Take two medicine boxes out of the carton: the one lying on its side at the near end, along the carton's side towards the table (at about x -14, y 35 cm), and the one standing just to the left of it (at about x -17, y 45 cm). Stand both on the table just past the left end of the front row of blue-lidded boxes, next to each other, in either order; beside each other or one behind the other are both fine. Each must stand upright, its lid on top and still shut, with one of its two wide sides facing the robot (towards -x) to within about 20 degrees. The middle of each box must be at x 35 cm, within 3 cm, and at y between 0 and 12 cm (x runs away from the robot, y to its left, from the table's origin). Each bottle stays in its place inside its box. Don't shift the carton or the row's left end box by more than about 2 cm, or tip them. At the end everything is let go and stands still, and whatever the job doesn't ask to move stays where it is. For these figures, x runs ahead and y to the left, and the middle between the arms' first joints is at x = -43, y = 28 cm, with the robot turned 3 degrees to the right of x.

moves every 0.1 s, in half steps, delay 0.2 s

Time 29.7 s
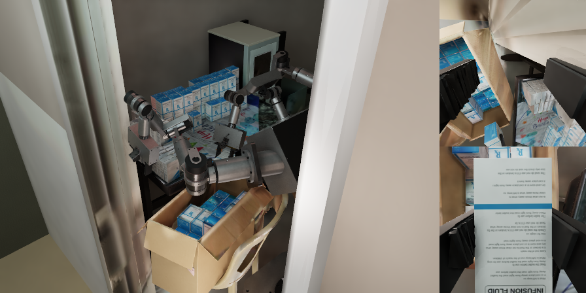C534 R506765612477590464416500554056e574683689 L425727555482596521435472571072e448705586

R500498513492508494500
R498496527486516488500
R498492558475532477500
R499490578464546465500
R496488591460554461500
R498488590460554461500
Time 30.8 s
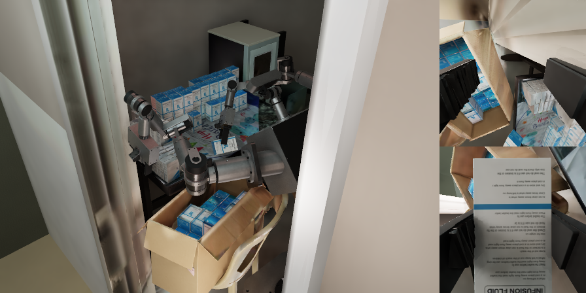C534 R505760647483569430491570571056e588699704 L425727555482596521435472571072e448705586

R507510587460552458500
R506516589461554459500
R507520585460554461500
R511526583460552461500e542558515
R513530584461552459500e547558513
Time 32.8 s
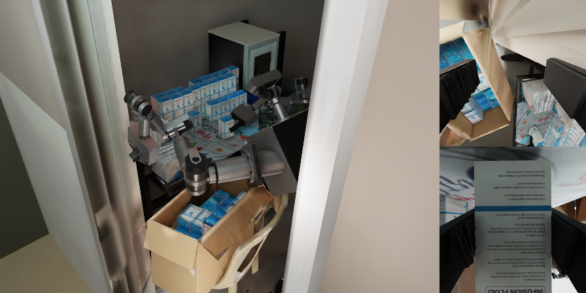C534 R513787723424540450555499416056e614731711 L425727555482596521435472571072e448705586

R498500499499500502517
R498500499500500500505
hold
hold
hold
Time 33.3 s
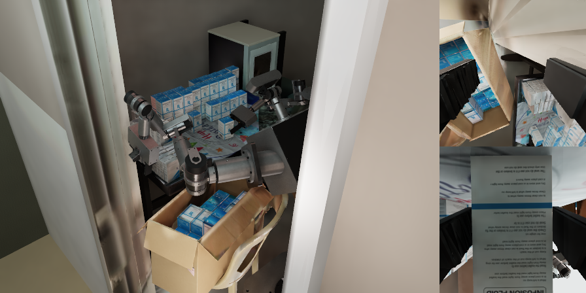C534 R512788723423539449555499417072e613733711 L425727555482596521435472571072e448705586

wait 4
R509498505500504500500
R518498510500508500500
R534498518501518498500
R546496523501526498500
R547500497498538499495e650480511
R543504486498552499495e661498492
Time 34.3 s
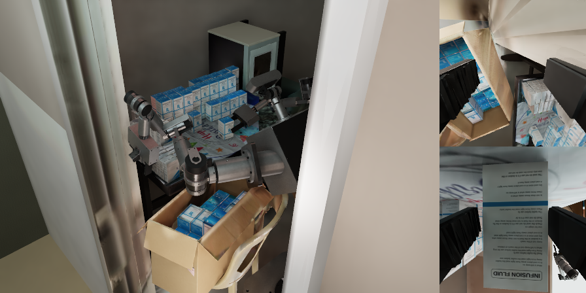C534 R517786726417539460544500410072e630731713 L425727555482596521435472571072e448705586

R545510481501560496493
R542514465500560494493
R530516465500564497493e563528472
R519518453498562499493
R494508464500560500493
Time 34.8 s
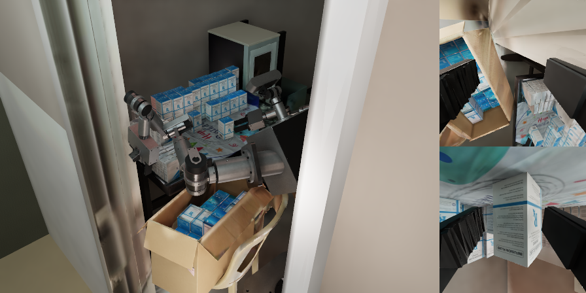C534 R525787723409540512487500401061e656737709 L425727555482596521435472571072e448705586

R480512459499558502493e430630441
R468504457498558506493e406654407
R469506456498558506493
R471504460496538505493
R482504475496524502493
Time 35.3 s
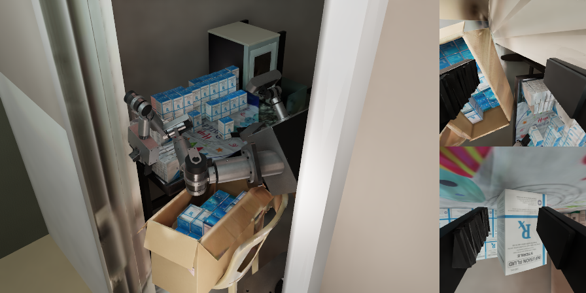C534 R522789715431538561434501425050e645759695 L425727555482596521435472571072e448705586

R492502488499512502493
R497500495499502502493
R500500500500500500494
hold
hold
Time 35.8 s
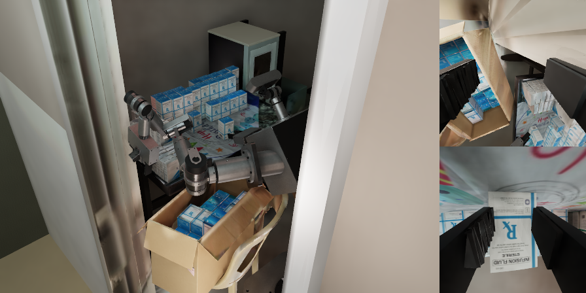C534 R519789712437538568427499432039e633771683 L425727555482596521435472571072e448705586

hold
R495500509
R491500516
R480498530
R470498542
R460498547
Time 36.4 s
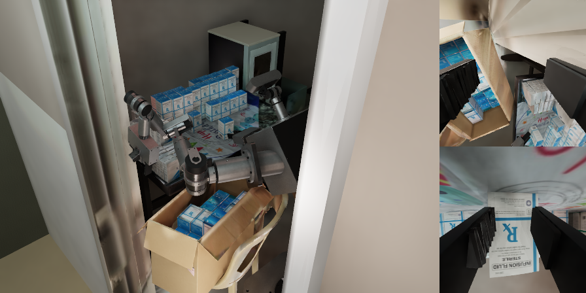C534 R517790714437539567427499432038e631770684 L425727555482596521435472571072e448705586

R453498549
R453496552
R452496551
R452498551
R452496551
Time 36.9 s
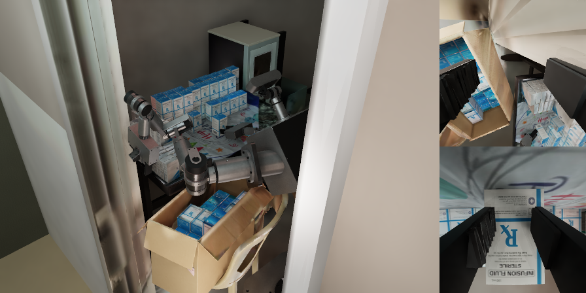C534 R505790728437538567427500432038e622767687 L425727555482596521435472571072e448705586

R450496550
R450496550
R456496546
R457496545
R465498536e462494486
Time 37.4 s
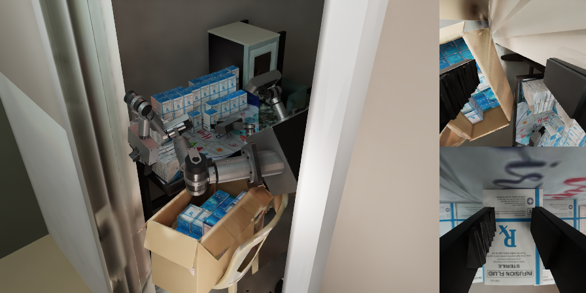C534 R492790741437538567427500432038e611763687 L425727555482596521435472571072e448705586

R471498528e469498484
R482500519
R490498512
R495500506
hold
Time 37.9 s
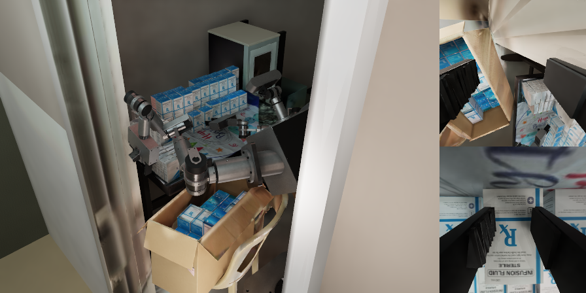C534 R485790748437538567427500432038e603761685 L425727555482596521435472571072e448705586

hold
hold
R521488478500500500506
R540476455500500500506
R546470442500498500522
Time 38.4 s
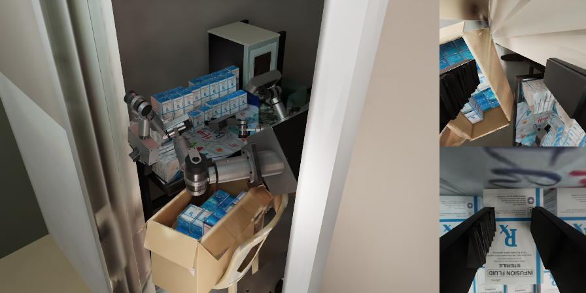C534 R486788747437538568427499432042e605762686 L425727555482596521435472571072e448705586

R555474441500500500521
R542482457500500500512
R527488471500498500508
R513496488e510514488
R503502497e502512486
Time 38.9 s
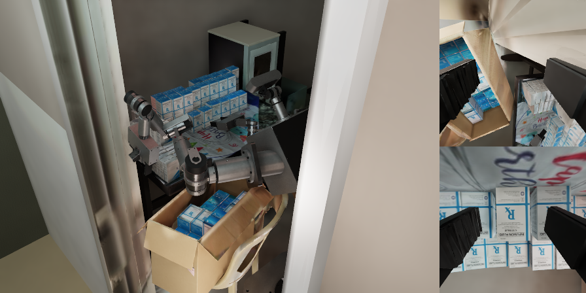C534 R498782735437538568427499432071e614765687 L425727555482596521435472571072e448705586

hold
hold
hold
hold
hold
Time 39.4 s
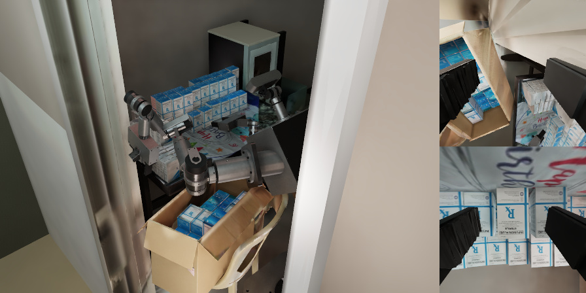C534 R498782734437538567427499432071e616766686 L425727555482596521435472571072e448705586

hold
hold
hold
hold
hold
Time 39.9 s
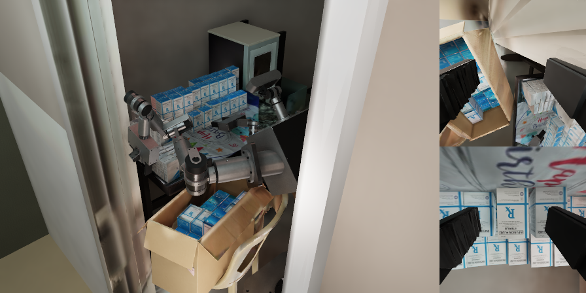C534 R498782734437538567427499432071e616766686 L425727555482596521435472571072e448705586

hold
hold
hold
hold
hold
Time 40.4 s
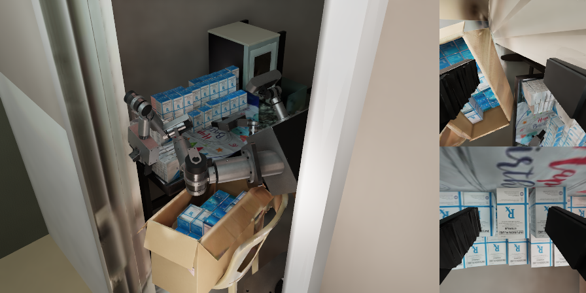C534 R498782734437538567427499432071e616766686 L425727555482596521435472571072e448705586

done
